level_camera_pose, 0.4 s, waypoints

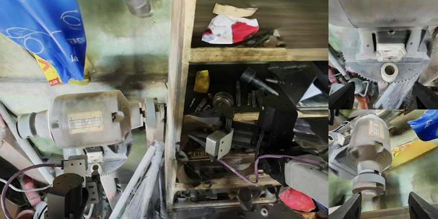R 88 491 297, -93 19 31, -1 -87 49, 50. L -210 655 227, -8 60 80, 99 0 11, 60. Camera 1585, 2 82 57, 100 -3 0
R522623324407519531499413549050 L448664307492560580599500511060

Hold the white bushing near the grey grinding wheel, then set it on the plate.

done
